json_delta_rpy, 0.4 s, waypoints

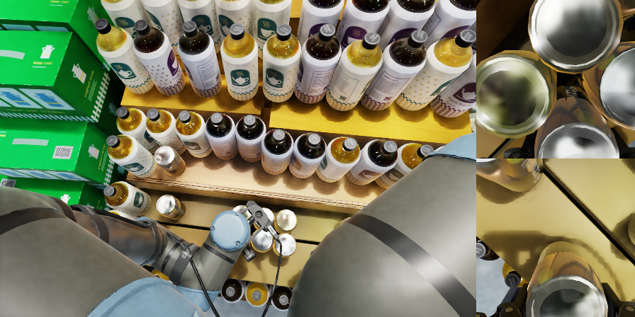R 268 -234 102, 0 0 -100, 71 -70 0, 64. L 321 39 99, -1 0 -100, -71 -71 0, 65. Camera 288 -30 950, 31 12 -94, 14 -99 -8

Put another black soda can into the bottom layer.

{"right": {"position": {"x": -5.1, "y": 10.5, "z": 14.6}, "rotation": {"roll": 0.1, "pitch": -0.1, "yaw": 0.0}, "grip": 0.27}, "left": {"position": {"x": 0.2, "y": -0.5, "z": 0.2}, "rotation": {"roll": 0.0, "pitch": -0.1, "yaw": 0.0}, "grip": 0.87}}
